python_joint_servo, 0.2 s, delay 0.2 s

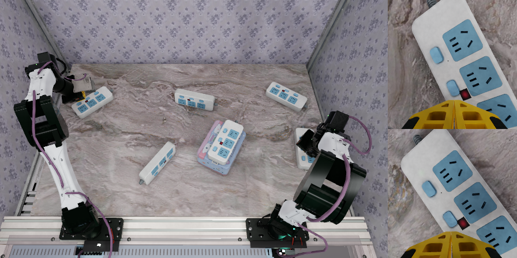R joints -31 83 46 -31 -9 13, 278 -445 65, 40 -8 -91, -63 -75 -21, 0. L joints 20 138 122 -59 21 95, 516 432 66, 34 -25 -91, -93 -25 -28, 0. Camera -172 -30 932, 52 0 -85, 0 -100 0
right.servo_j([-0.543, 1.447, 0.808, -0.538, -0.153, 0.223])
right.gripper.move(0.000)
left.servo_j([0.354, 2.408, 2.135, -1.036, 0.370, 1.655])
left.gripper.move(0.000)

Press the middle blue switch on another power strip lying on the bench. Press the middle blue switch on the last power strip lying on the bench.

right.servo_j([-0.519, 1.497, 0.806, -0.457, -0.145, 0.243])
left.servo_j([0.336, 2.450, 2.171, -1.013, 0.361, 1.636])
